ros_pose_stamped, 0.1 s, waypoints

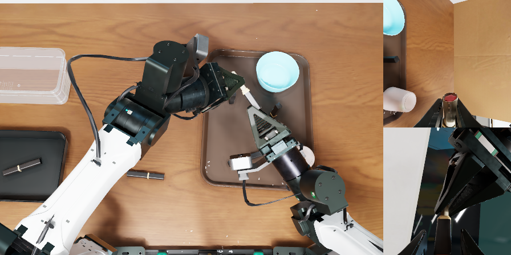R 281 -79 286, 76 58 29, -44 12 89, 27. L 331 -48 310, 38 -84 -38, -4 -43 90, 9. Camera 26 42 908, 34 0 -94, 0 -100 0
right_pose: {position: {x: 0.2811, y: -0.0791, z: 0.2860}, orientation: {x: 0.161, y: 0.572, z: 0.642, w: 0.485}}
right_gripper: {position: 0.0271}
left_pose: {position: {x: 0.3314, y: -0.0475, z: 0.3096}, orientation: {x: 0.827, y: 0.089, z: 0.175, w: 0.527}}
left_gripper: {position: 0.0092}

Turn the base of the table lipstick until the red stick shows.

right_pose: {position: {x: 0.2814, y: -0.0797, z: 0.2856}, orientation: {x: 0.162, y: 0.570, z: 0.640, w: 0.488}}
right_gripper: {position: 0.0277}
left_pose: {position: {x: 0.3221, y: -0.0455, z: 0.3042}, orientation: {x: 0.827, y: 0.091, z: 0.177, w: 0.526}}
left_gripper: {position: 0.0017}
